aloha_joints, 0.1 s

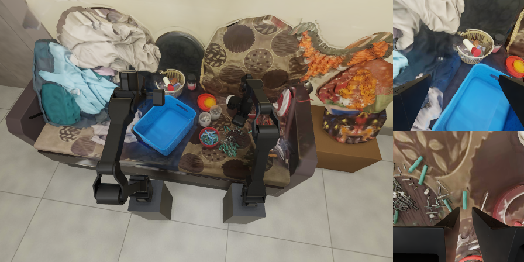R joints 2 120 93 -64 0 -61, 393 -217 53, -1 0 -100, 89 -45 -1, 15. L joints -1 71 73 -44 0 1, 354 226 281, 75 0 -66, -2 -100 -2, 86. Camera -174 -15 966, 47 3 -88, 4 -100 -1
[-0.019, 1.231, 1.277, -0.769, -0.006, 0.016, 1.00, 0.039, 2.095, 1.623, -1.115, 0.004, -1.069, 0.18]

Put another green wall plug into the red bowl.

[-0.019, 1.231, 1.277, -0.769, -0.006, 0.016, 1.00, 0.042, 2.100, 1.608, -1.091, 0.012, -1.063, 0.20]
